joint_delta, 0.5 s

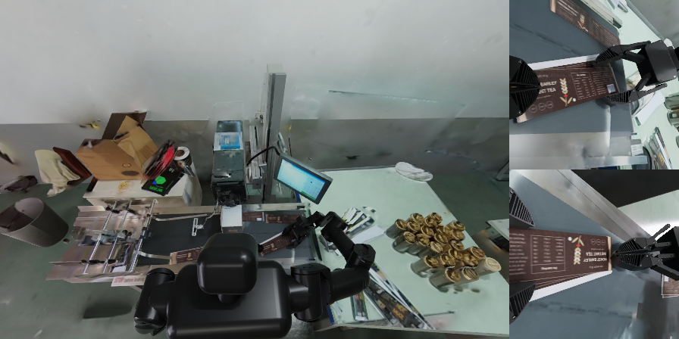R joints -32 -61 55 -74 -24 -27 80, 338 -268 14, -26 72 -64, 95 32 -2, 60. L joints 2 24 -48 -125 -24 34 -33, 294 -120 25, 32 -79 -53, -94 -19 -29, 0. Camera -125 -53 1174, 65 -4 -76, -4 -100 2

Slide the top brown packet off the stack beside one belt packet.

R435574485662491467577495 L501499501516503484506500
